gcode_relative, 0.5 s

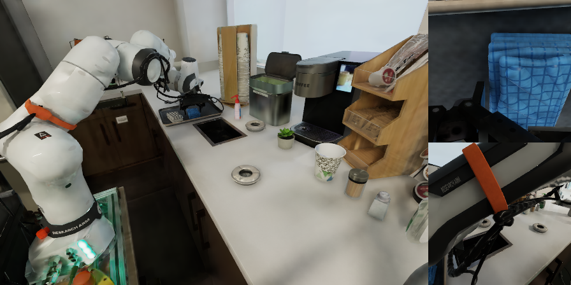R 564 596 27, 6 35 -93, -98 20 1, 88. Camera 202 -547 484, 34 80 -49, 90 -43 -9

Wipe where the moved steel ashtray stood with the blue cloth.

G91 G1 X0.5 Y0.2 Z0.1
